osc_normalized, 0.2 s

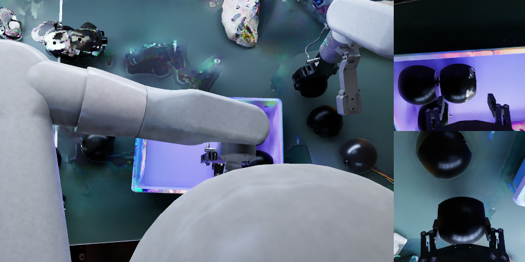R 461 -268 88, 0 -1 -100, -20 98 0, 68. L 258 -30 94, 0 0 -100, 10 100 0, 70. Camera 110 44 899, 27 -1 -96, -5 -100 0

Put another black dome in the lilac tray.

[-0.025, 0.055, 0.070, 0.002, 0.009, -0.021, 0.24, -0.038, 0.173, 0.039, 0.014, 0.014, 0.011, -1.00]
